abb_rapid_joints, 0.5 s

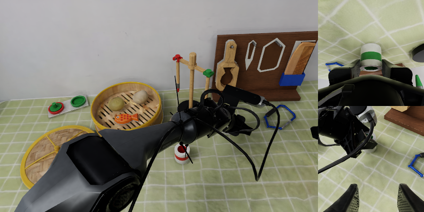R joints -30 69 -34 69 51 -100, 297 -277 185, 68 45 -58, 54 -84 -1, 34. L joints -45 141 -113 20 23 -27, 454 -153 39, 56 -42 -71, 60 80 0, 40. Camera 18 20 539, 71 4 -70, -1 -100 -7
T_ROB_R: MoveAbsJ [-29.7,68.9,-34.1,69.3,51.3,-100.2], vmax, fine, tool0;
T_ROB_R: g_MoveTo 34.0;
T_ROB_L: MoveAbsJ [-45.4,141.2,-113.4,19.6,22.5,-26.7], vmax, fine, tool0;
T_ROB_L: g_MoveTo 39.6;

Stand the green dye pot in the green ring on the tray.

T_ROB_R: g_MoveTo 33.9;
T_ROB_L: MoveAbsJ [-39.2,121.0,-94.6,12.4,24.1,-19.4], vmax, fine, tool0;
T_ROB_L: g_MoveTo 28.7;
